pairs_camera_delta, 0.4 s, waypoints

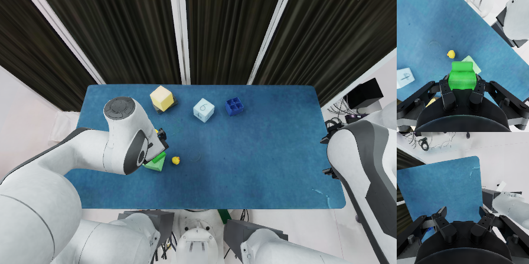R 378 73 578, 0 37 93, -15 92 -36, 85. L -173 66 740, 1 37 93, -78 58 -23, 60. Camera 851, 0 -37 -93

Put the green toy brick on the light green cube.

R: position x=+0 y=+0 z=+0 | L: position x=-20 y=+16 z=+8 rotation rx=-0.1 ry=-0.5 rz=+0.5 grip=-40
